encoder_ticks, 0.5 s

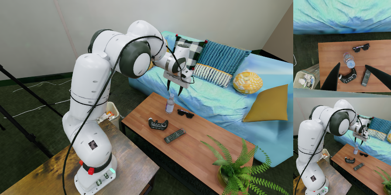R joints -5 23 4 -106 -2 130 45, 638 -13 227, 1 -1 -100, -2 -100 1, 85. Camera -40 -334 873, 54 47 -70, 67 -75 2
1990,2307,2096,836,2027,3526,2565,85

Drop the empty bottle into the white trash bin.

1989,2326,2097,828,2030,3550,2563,62
